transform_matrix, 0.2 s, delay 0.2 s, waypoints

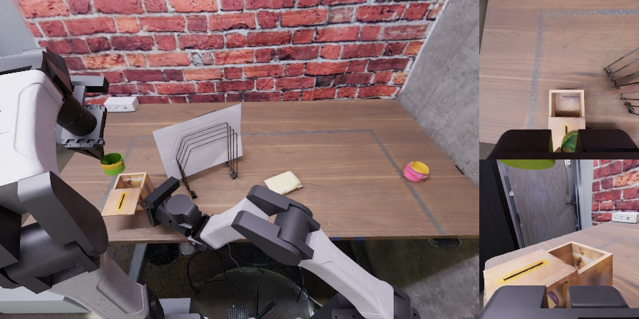R 310 347 43, 52 85 1, 85 -52 -14, 0. L 323 391 245, 45 10 -89, 6 -99 -9, 2. Camera -73 53 630, 70 -1 -72, -2 -100 -1
right matrix: 0.108 0.845 0.524 0.310 -0.083 -0.517 0.852 0.347 0.991 -0.135 0.014 0.043; gripper: 0.000
left matrix: 0.891 0.060 0.450 0.323 0.014 -0.994 0.105 0.391 0.454 -0.087 -0.887 0.245; gripper: 0.002

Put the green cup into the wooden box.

right matrix: 0.106 0.848 0.519 0.310 -0.088 -0.512 0.854 0.347 0.990 -0.137 0.020 0.042
left matrix: 0.886 0.053 0.460 0.349 0.003 -0.994 0.108 0.409 0.463 -0.095 -0.881 0.202; gripper: 0.000
